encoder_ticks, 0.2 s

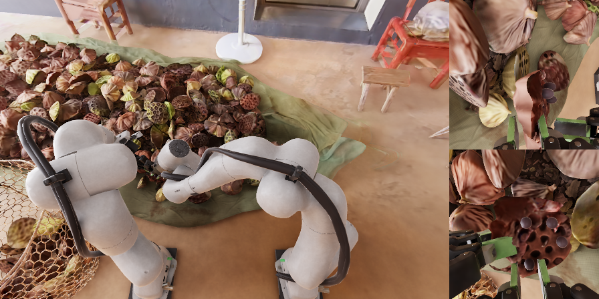R joints 40 22 21 -118 -2 168 76, 340 319 184, 14 47 -87, -24 -84 -49, 24. L joints -41 6 68 -138 -38 104 65, 376 353 165, -15 -66 -74, -17 -72 68, 25. Camera -144 -5 1153, 54 1 -84, 2 -100 -1
2499,2304,2291,705,2030,3960,2915,24,1576,2119,2826,480,1618,3237,2784,25

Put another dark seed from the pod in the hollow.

2511,2315,2279,711,2021,3967,2923,24,1576,2119,2826,480,1618,3237,2784,0
